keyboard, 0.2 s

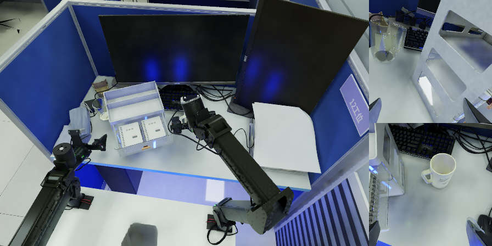R 24 654 534, -14 68 72, 98 -1 19, 88. L -386 800 563, 32 22 92, 91 -36 -23, 89. Camera 929, 0 78 62, 100 0 0

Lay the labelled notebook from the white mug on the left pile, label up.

R> d10 r1 w2
